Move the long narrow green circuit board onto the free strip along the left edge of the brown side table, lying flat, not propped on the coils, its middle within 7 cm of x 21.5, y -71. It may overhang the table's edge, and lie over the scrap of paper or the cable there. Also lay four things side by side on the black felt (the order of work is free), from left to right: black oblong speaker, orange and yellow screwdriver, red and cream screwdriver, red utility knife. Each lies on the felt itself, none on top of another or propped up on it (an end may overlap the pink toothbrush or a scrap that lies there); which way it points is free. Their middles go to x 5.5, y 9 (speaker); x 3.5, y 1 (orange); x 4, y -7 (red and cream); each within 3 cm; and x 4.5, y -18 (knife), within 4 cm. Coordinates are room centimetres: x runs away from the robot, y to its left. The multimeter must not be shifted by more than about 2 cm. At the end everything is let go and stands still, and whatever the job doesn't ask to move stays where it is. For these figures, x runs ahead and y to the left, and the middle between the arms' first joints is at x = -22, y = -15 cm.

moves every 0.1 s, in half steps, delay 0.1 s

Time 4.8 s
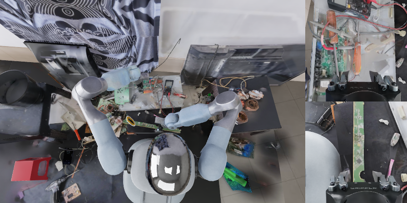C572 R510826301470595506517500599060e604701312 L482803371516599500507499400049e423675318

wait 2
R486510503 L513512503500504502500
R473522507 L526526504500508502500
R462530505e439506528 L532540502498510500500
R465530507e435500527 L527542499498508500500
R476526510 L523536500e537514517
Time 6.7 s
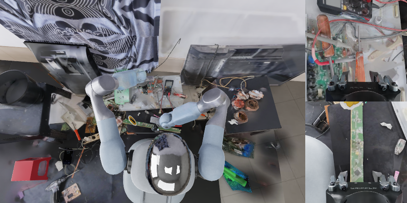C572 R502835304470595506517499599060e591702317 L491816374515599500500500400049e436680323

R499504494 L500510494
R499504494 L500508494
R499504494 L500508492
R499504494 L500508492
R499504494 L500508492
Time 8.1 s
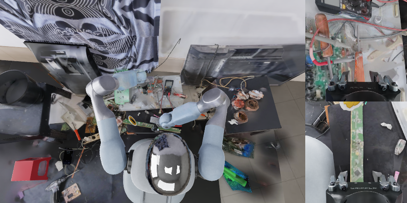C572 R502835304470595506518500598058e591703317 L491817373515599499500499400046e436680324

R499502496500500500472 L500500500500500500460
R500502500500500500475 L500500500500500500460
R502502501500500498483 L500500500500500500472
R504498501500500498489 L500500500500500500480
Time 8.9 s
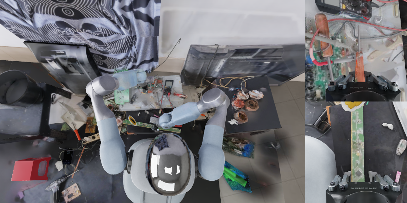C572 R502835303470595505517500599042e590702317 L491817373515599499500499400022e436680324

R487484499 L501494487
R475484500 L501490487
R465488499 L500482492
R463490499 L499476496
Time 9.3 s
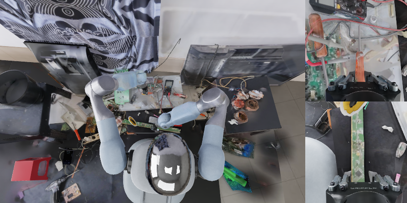C572 R498833304470595506517500598042e588702318 L491817369515599498500498400022e435679323

R463492493 L500466498e502466493
R465490490 L500460500e502460493
R472478488 L499452504
R483466490 L500452502
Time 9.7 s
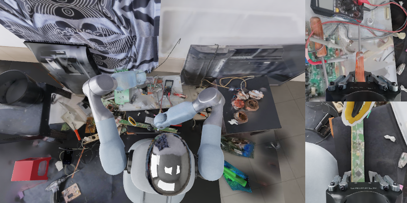C572 R492831302470595506518500598042e585702318 L491811368515599498500498400022e434673322

R502446500 L500450502
R516430513 L500450502
R511452512e512450499 L501466504
R500482500e496476501 L501484506
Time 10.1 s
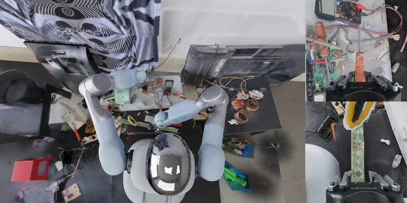C572 R494821304470595506518500598042e587696318 L490804367515599499500499400022e433669320

R499496494 L501492504
R499496496 L501492504
R497496497 L501492504
R497496497 L501492506
R498496499 L501494506
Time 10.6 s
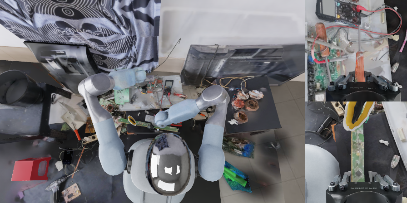C572 R494821303470595505517500598042e587694318 L490803367515599499500499400022e432668320

L501496504
L500496502
hold
hold
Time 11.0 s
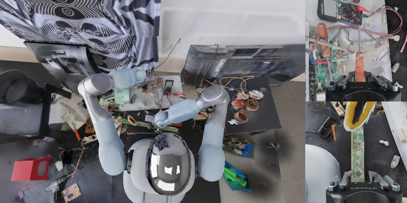C572 R494820303470595505517500598042e588693318 L490802368515599499500499400022e432668319

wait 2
R525488502 L497498497498494500490
R550474502 L492496492498486499490
R568470508 L488494493500482498490
R567472506500502500490e542438479 L487494491500482498490e494482491
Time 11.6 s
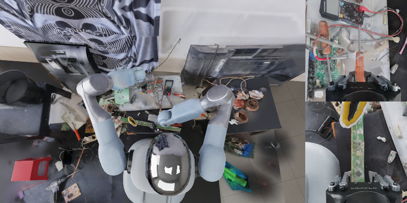C572 R502816304470595505517500599042e594688316 L489802367515599499509498400022e431667318

R570472507e536432479 L489494490500484498490e502478493
R547482505 L486498495500492502490
R548488509501504498490 L488498493498490500490
R558486510502506500490e535458475 L488496493498484500490
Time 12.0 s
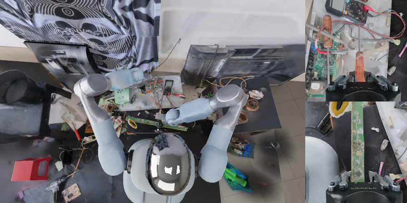C572 R512812305470595506519500598042e602678311 L487801365516599500518497402022e430664317

R572482517500508500490e543450466 L486494493500482500490e504476493
R548490509 L494496493500490498490e520472497
R547494515501508498490 L486498493500490502490
R560494516500510500490e538474470 L483498492498484500490
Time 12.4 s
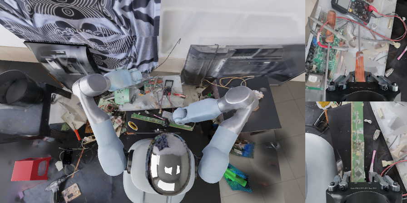C572 R523809308470595507524500597042e609671306 L485800364517599502529496404022e430661316

R572494523502512500490 L485496489498484499490
R550496516502508500490 L491496496500490500490e520474497
R547498513500508500490 L494496491500490500490e528468497
R561498520500512500490 L485498491500486502490
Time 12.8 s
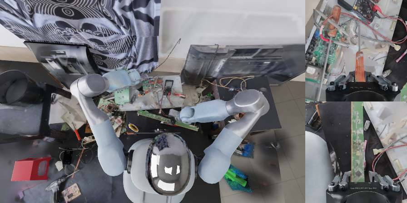C572 R534808311470595510530500595042e616667300 L484799362518598502538495408022e430658314

R573498527500514500490 L483500488498482500490
R549498521502508500490 L489500488498490500490e511482495
R549498521502510500490 L491500490500490500490e519476495
R561498522500512500490 L486500485500486500490
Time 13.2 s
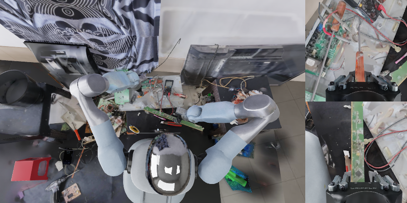C572 R545807315471595512537499593042e623665292 L482799360518598503548494412021e431655313

R575498528501514498490 L485502481498484500490
R551498522502510500490 L490500486498488500490e511484495
R548500519502510500490 L492502485500488500490e517482496
R563500521500512500490 L487502483500486502490
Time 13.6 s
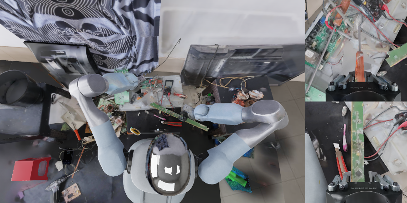C572 R556807319472595515544499590042e629663285 L481799357519598505557493418021e431652312

R575498527500514500490 L487504474498484500490
R553498522502510500490e528506464 L492502484498490499490
R550500518502510500490e530510462 L491506482498490500490e508490498
R562500517502514500490 L492506477500484500490e509488496
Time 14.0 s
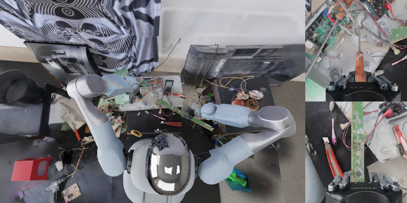C572 R567806322472595517550499586042e635663277 L479799353519598505565492424021e431651311

R578502524501518498490 L491506471498484500490
R551502516500510500490 L493504479498490500490
R553502515502510500490 L493506479500490500490
R566502516502516500490 L495508472500484498490
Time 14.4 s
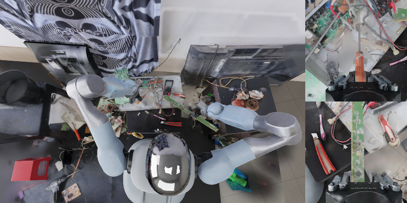C572 R579806326474594520558499582042e639664270 L478800349519598507572491431021e430650310

R577502518500518500490 L493510465498482499490
R551502514500512500490 L494506477498490500490e500498498
R553502513501514498490e518514466 L496508474498490500490
R565504512502516500490e522518457 L497510470500484500490
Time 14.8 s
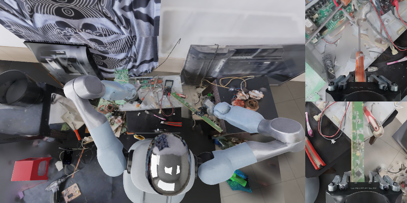C572 R590806329476594523566498575042e643665263 L478801344519598508579490439021e428650309

R578504513502520500490 L496514460498482499490
R554502511500514500490 L495510470498490499490
R551504508500514500490 L495512470498490500490
R566506510502518500490 L495516462498484500490
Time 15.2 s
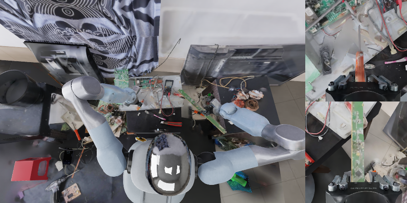C572 R602807331478594526574498568042e646668257 L477803338519598510585489448021e426650309

R579508509502522500490 L498520451496484499490
R553504507500514500490 L498516461496490499490e480518501
R553506505500516500490 L497516462496488501490e478520501
R567508506500520500490e514524464 L500518459498484499490
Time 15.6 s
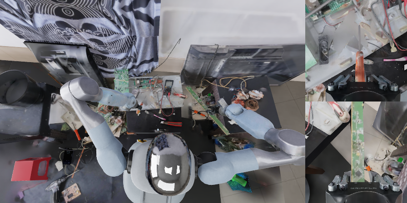C572 R613808333481594529581498558042e648671251 L477805332518598511590489457021e424652308

R582510504500524498490e514530459 L501520448496484499490
R555504507502516500490 L498516461496490499490
R553504507502514500490 L500516461498490499490
R567508504500520500490 L499518457498484499490
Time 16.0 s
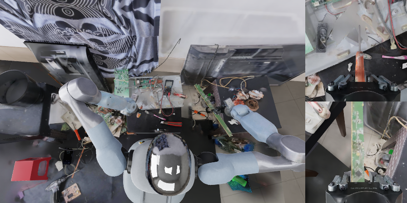C572 R625809334485594532588498548042e650675246 L477807326518598512593487466021e420656308

R580510505500524500490 L498522443494484500490e469538500
R554508503500516500490 L498516461496490501490e468534498
R554508503500516500490 L503514462498488499490
R566508502500520500490 L502516458498484499490
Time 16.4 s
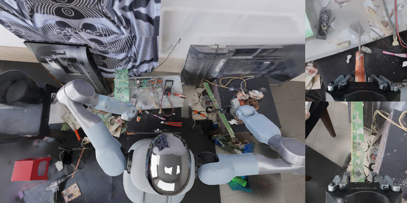C572 R637810335488593534593499536042e651677243 L477810319517598513596486476021e416661308

R581510502500522498490e506522482 L498520445496484499490
R554508501500514498490e503516489 L500514461496490499490e472536497
R551518499500514500490 L500520459496490499490e468546496
R560526501500516500490 L501526456498488499490
